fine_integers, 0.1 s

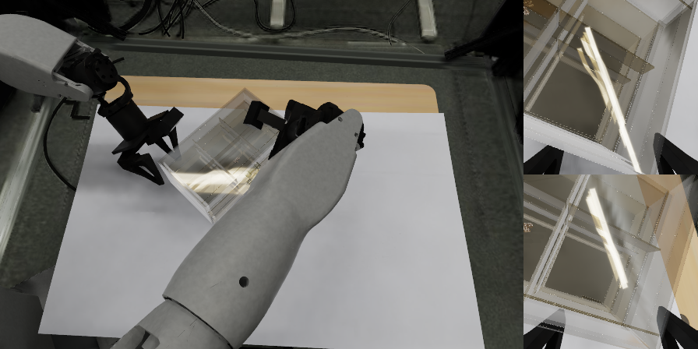R 717 22 79, -7 52 -85, 76 58 30, 73. L 491 90 63, 17 -66 -73, -72 -59 36, 71. Camera 508 -273 726, 19 35 -92, 86 -50 -2
71726,2211,7933,-11293,-25321,-6763,7261,49097,8962,6282,23004,-9173,5745,7102

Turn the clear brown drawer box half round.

68869,4451,7806,-9852,-25553,-6188,7217,45666,8475,6133,23499,-8201,6006,7131
